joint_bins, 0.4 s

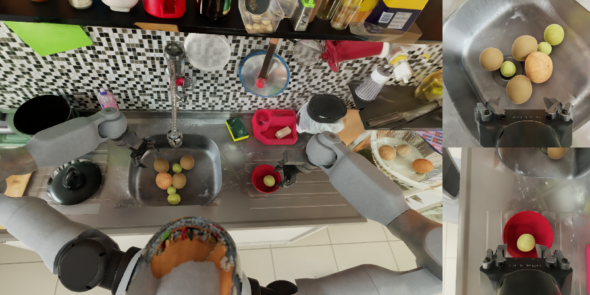R joints 60 38 -102 104 34 -18 -65, 439 -224 220, 4 20 -98, 95 29 10, 55. L joints 145 14 -90 -102 -16 1 58, 435 293 106, 12 -35 -93, -92 31 -23, 84. Camera -2 -3 1113, 50 2 -87, 23 -97 11

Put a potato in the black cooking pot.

128 128 128 128 128 128 128 142 128 135 128 131 130 124 132 211
